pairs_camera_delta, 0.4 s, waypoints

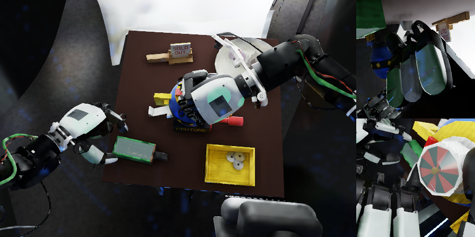R 34 -65 666, -13 18 98, 75 -63 21, 44, tips 45 106 70, 47 37 75, 21 76 6, 35 74 -10, 48 73 -25. L -153 63 744, 83 41 38, 30 -89 33, 58, tips 30 -112 75, 31 -28 78, 20 -73 13, 36 -71 1, 49 -73 -16. Camera 767, 0 -35 -94

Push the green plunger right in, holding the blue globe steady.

R: position x=-8 y=+7 z=-3 rotation rx=+0.5 ry=-1.8 rz=+0.7 grip=-20 thumb thumb_x=+0 thumb_y=+0 thumb_z=+0 index index_x=+0 index_y=+0 index_z=+0 | L: position x=+0 y=+0 z=+0 rotation rx=+0.0 ry=-0.1 rz=+0.0 grip=+7 thumb thumb_x=+0 thumb_y=+1 thumb_z=+0 index index_x=+0 index_y=-1 index_z=+0
